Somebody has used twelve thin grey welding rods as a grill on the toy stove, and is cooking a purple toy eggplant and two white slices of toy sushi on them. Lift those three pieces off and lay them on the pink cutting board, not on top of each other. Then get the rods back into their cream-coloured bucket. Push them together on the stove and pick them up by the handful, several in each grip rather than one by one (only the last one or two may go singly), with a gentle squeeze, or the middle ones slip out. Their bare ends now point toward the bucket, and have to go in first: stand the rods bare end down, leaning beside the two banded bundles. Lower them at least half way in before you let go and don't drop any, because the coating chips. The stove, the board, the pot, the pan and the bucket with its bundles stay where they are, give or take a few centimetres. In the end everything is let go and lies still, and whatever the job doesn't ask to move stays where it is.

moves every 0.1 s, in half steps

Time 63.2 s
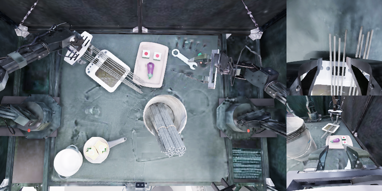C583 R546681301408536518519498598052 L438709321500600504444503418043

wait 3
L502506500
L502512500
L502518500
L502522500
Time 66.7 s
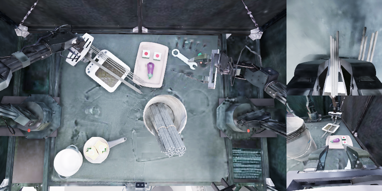C583 R546681301408536518519498598052 L438713321500600505443504418011

L500498500500500500504
hold
hold
hold
L502476500507500509500
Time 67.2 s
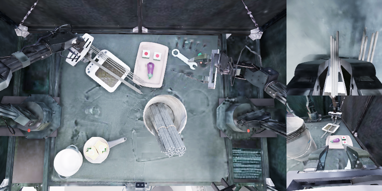C583 R546681301408536518519498598052 L438713321499600505444503418010

L502452500513500517500
L508420499520502526500
L512400497525502532500
L524396502532510529500
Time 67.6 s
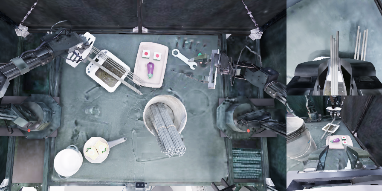C583 R546681301408536518519498598052 L439701319482597515443503418010

L535400509534516525500
L543408516537522517500
L548412520539524513500
L549414516539526507500
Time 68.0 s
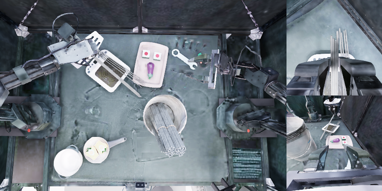C583 R546681301408536518519498598052 L446686319475589538432511428010

L551414513540528506500
L551400511538528501500
L554390507538528499500
L554374505538530497500
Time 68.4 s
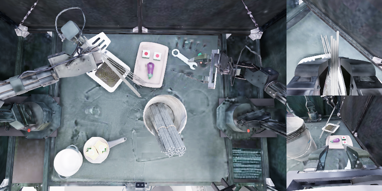C583 R546681301408536518519498598052 L455670319482578560420524445010

L554368503538532497500
L552362499536532497500
L553360497536532497500
L553362491536532497500
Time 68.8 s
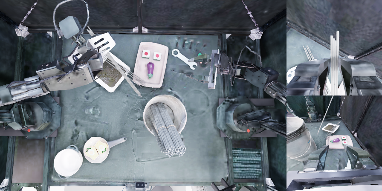C583 R546681301408536518519498598052 L464648317496564577412534468010

L555364489536532497500
L556364485534534497500
L554362481534534497500
L554364477534534499500
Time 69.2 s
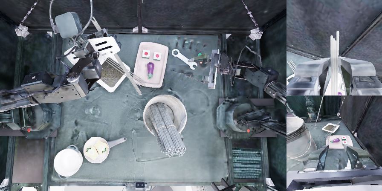C583 R546681301408536518519498598052 L473627313513548587408537493010

L555366473534536499500
L555368469532536499500
L555370467532536499500
L554374461532536499500
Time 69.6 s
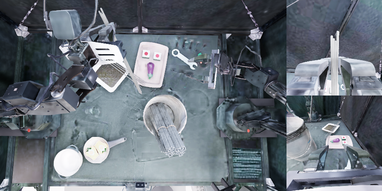C583 R546681301408536518519498598052 L482606306533532589409535521010

L556382455532536501500
L559400443532536503500
L562414435530536503500
L558436433526534502500
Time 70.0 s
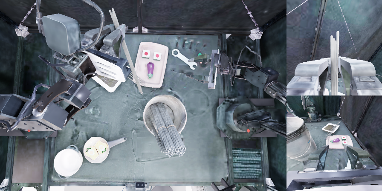C583 R546681301408536518519498598052 L490590296552519583416528546010

L552448434524532500500
L548462436522532500500
L548468434522532500500
L544474432520532502500
